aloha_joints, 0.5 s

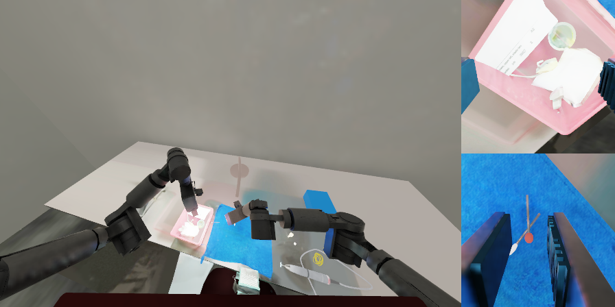R joints 151 -97 2 82 41 -78 -116, 371 -13 58, 34 21 -92, 45 -89 -4, 22. L joints -130 -96 140 -94 -31 123 5, 374 189 146, 0 1 -100, -92 -40 0, 74. Torso joints 194. Base. Camera 56 1 701, 78 2 -62, 1 -100 -2
[-2.275, -1.676, 2.439, -1.641, -0.545, 2.145, 0.079, 1.00, 2.643, -1.693, 0.033, 1.423, 0.716, -1.361, -2.029, 0.30, 0.194, 0.000, 0.000, 0.000]

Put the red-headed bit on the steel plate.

[-2.275, -1.676, 2.439, -1.641, -0.545, 2.145, 0.079, 1.00, 2.595, -1.742, 0.027, 1.300, 0.644, -1.287, -2.117, 0.29, 0.194, 0.000, 0.000, 0.000]
